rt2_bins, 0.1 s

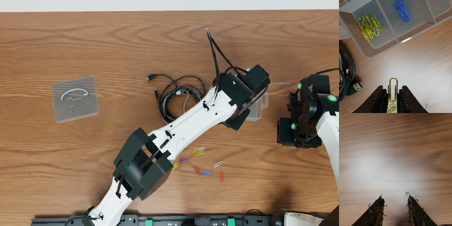R 236 -274 111, -2 0 -100, -14 -99 0, 17. L 310 -104 105, 13 -8 -99, -58 -82 -1, 7. Camera 41 30 897, 34 3 -94, 1 -100 -3

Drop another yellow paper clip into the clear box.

0 128 128 128 128 128 128 202 133 127 128 127 127 137 255
